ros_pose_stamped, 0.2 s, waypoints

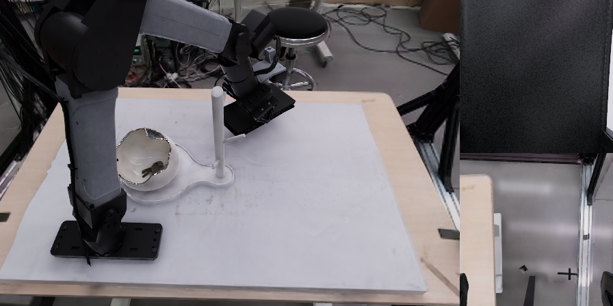R 273 -446 318, 47 0 -88, -2 -100 -1, 98. L 323 115 74, 25 -31 -92, -78 -62 -1, 89. Camera -223 165 563, 63 1 -77, 3 -100 1
right_pose: {position: {x: 0.2728, y: -0.4462, z: 0.3179}, orientation: {x: -0.970, y: 0.012, z: -0.244, w: 0.001}}
right_gripper: {position: 0.0982}
left_pose: {position: {x: 0.3234, y: 0.1150, z: 0.0735}, orientation: {x: 0.881, y: -0.427, z: 0.185, w: 0.084}}
left_gripper: {position: 0.0885}

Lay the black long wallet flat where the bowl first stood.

right_pose: {position: {x: 0.2728, y: -0.4460, z: 0.3181}, orientation: {x: -0.970, y: 0.012, z: -0.244, w: 0.001}}
left_pose: {position: {x: 0.2939, y: 0.0550, z: 0.0741}, orientation: {x: 0.925, y: -0.329, z: 0.178, w: 0.067}}
left_gripper: {position: 0.0832}
